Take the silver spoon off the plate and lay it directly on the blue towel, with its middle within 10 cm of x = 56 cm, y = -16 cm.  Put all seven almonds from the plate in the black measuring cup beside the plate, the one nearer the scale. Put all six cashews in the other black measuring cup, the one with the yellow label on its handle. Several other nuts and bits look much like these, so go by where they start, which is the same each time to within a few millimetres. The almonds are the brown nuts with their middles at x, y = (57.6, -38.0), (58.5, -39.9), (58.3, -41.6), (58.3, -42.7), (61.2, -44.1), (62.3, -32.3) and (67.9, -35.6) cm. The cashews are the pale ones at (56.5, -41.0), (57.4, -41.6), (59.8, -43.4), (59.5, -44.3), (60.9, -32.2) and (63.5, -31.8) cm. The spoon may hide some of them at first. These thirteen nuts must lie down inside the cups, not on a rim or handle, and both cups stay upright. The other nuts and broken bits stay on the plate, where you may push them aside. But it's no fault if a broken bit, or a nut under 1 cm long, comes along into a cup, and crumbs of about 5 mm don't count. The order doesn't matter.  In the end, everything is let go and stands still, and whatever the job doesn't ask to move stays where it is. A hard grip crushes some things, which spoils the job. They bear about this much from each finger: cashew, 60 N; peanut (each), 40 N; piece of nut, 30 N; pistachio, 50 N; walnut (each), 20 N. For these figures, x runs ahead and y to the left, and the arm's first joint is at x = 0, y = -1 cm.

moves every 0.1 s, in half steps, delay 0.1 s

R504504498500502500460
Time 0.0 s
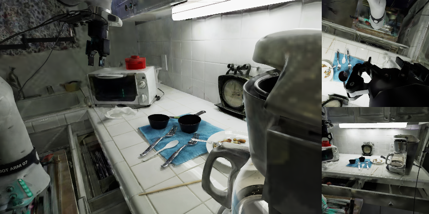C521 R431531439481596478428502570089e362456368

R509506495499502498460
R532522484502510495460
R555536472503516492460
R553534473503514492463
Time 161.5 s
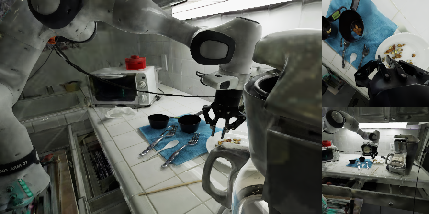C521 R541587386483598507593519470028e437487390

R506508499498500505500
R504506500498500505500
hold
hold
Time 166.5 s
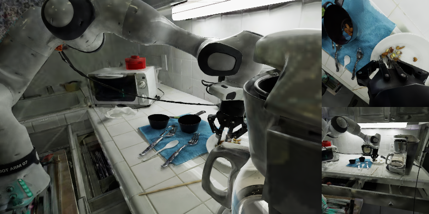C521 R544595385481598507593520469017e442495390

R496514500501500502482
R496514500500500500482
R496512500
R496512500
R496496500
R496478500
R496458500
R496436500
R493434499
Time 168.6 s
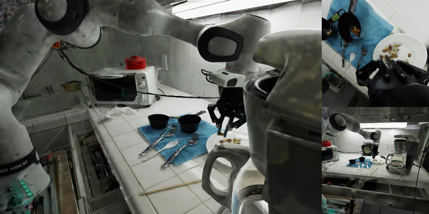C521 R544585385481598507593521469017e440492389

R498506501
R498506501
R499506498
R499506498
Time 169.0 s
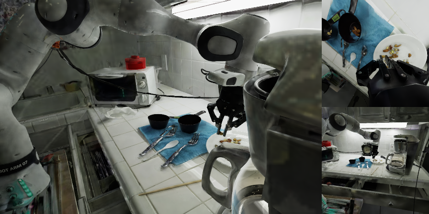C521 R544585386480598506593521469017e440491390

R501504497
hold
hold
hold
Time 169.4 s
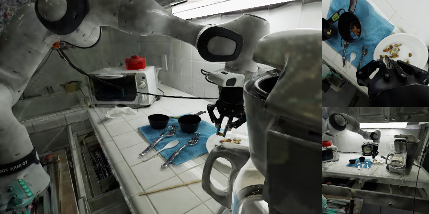C521 R544585385480598506593521469017e440491390

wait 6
R498494505502496499490
R492486511501492497490
R469478527504480494490
R448470542504470491490
R439468543504470491490
R423472551505470493490
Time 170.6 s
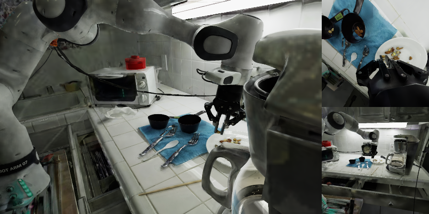C521 R542584389482598505595519476017e437488391

R414478551507470492490
R407486554506468490490
R422490540505474493490
R419490544505474493490
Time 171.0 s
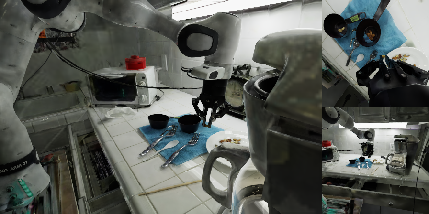C521 R533582397484599503598516489017e429479394

R416490547505472493490
R411492554506468490490
R426490544505474493490
R423488548507472492490
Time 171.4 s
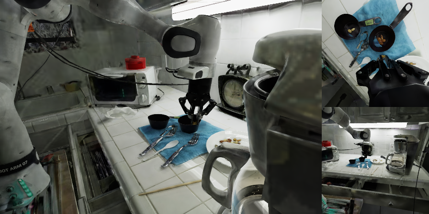C521 R523582404487599502599513500017e420472394

R422488549506470490490
R415488554506468490490
R429488545504474491490
R428486548504474491490
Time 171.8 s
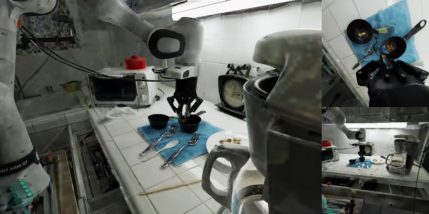C521 R513583411489599502599511513017e413467393

R426486549504472491490
R418486555504468491490
R432486544503474492490
R431486544504470491490
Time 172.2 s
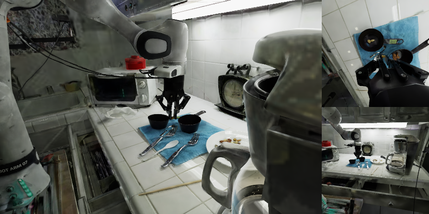C521 R504582419491600501597508524017e406463390

R432486544503468489490
R436488542503468489490
R448494534503462489490
R459502525503458487490
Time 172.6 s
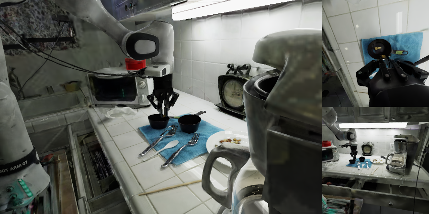C521 R495583426495600500593505537017e400460388

R475514513502464490490
R484522504501474493490
R492524502502482495490
R498522501502486495490
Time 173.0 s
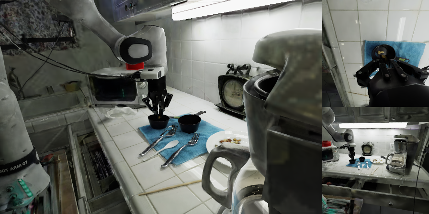C521 R491586428498600499587502550017e398459387

R503520501502488495490
R504518503501490497490
R505518504501492497490
R505518506501494497490
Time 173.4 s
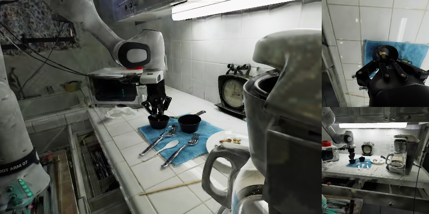C521 R490589427499600499585501553017e398460388

R505518506501494497490
R505512506501494497514
R505506506504494498510
R505502506504496498510
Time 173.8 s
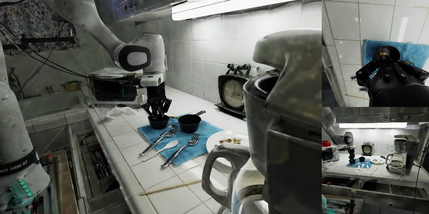C521 R490591427499600499584502554021e399460389

R505498506
R505498506
R505498506
R504498507
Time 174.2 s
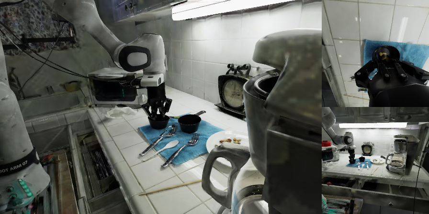C521 R491591427500600499584501554027e400460389

R503500505
hold
hold
hold
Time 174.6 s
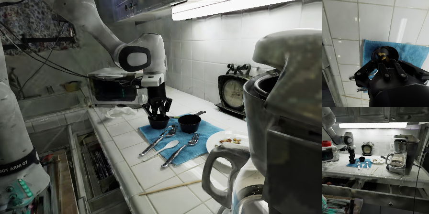C521 R491591428500600500583500555027e400460389

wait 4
R500490500
R500482500
R500454500500496500500
R500428500503492501500
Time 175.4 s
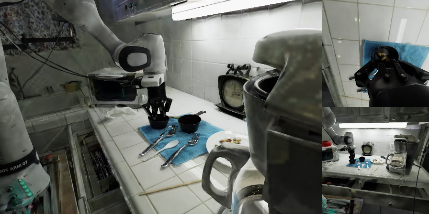C521 R491591428500600500583500555027e399460389

R500426496506480504500
R498434487509470504500
R518456469513462507495
R537474454513458507495
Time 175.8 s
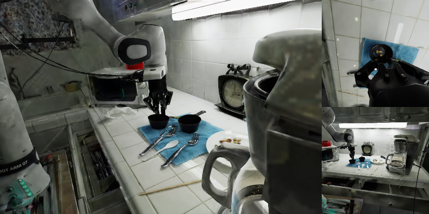C521 R493583428501600505577496563027e397459386

R558484441513460507500
R571490437510462506500
R574496442508466507500
R577498445508466507500
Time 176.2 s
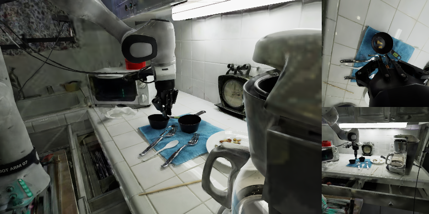C521 R501581420499599513564491577022e400460385

R579500448508468507500
R579500448509468504500
R581500447509468504500
R583498447509468504500
